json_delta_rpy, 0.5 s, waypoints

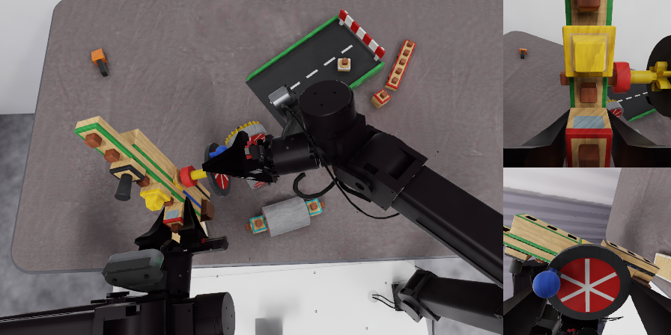R 220 70 293, -7 95 -31, 17 -30 -94, 84. L 177 145 245, 96 -2 -28, 8 -95 31, 31. Camera 76 32 765, 30 -1 -95, -5 -100 0

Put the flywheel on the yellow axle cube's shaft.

{"right": {"position": {"x": -5.7, "y": 12.5, "z": -10.2}, "rotation": {"roll": -0.3, "pitch": 0.3, "yaw": 0.6}, "grip": 0.47}, "left": {"position": {"x": -0.7, "y": -9.2, "z": 4.3}, "rotation": {"roll": -1.6, "pitch": -0.6, "yaw": -0.9}, "grip": 0.00}}
